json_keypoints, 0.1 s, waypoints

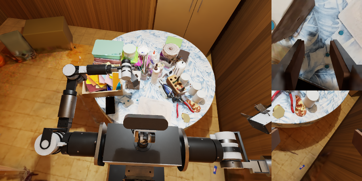R 182 -540 471, 57 -1 -82, 48 -81 35, 74. L 486 69 178, 10 -13 -99, -80 -60 -1, 26. Camera -110 37 1150, 49 1 -87, 4 -100 2
{"right": {"points": [113.2, -538.3, 569.6, 159.1, -502.0, 454.8, 204.3, -577.7, 487.3]}, "left": {"points": [473.4, 85.0, 296.4, 467.5, 55.6, 177.9, 504.5, 83.0, 178.2]}}

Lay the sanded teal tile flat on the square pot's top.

{"left": {"points": [465.4, 71.6, 265.9, 454.3, 45.5, 147.0, 494.9, 67.2, 147.4]}}
